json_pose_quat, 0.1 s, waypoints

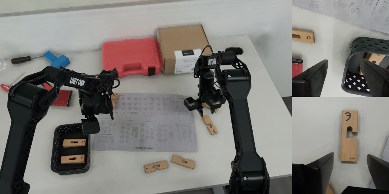R 376 -337 42, -41 -10 -90, -25 97 0, 46. L 368 166 95, 10 31 -95, -98 -12 -14, 43. Camera -136 -28 949, 56 -5 -83, -9 -100 0
{"right": {"position": [0.376, -0.337, 0.042], "rotation": [0.217, 0.122, -0.968, 0.026], "gripper": 0.046}, "left": {"position": [0.368, 0.166, 0.095], "rotation": [0.151, -0.747, 0.645, 0.064], "gripper": 0.043}}

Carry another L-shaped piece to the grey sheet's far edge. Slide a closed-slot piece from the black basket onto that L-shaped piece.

{"right": {"position": [0.376, -0.336, 0.042], "rotation": [0.218, 0.126, -0.968, 0.024]}, "left": {"position": [0.334, 0.213, 0.086], "rotation": [0.064, -0.715, 0.695, 0.042]}}
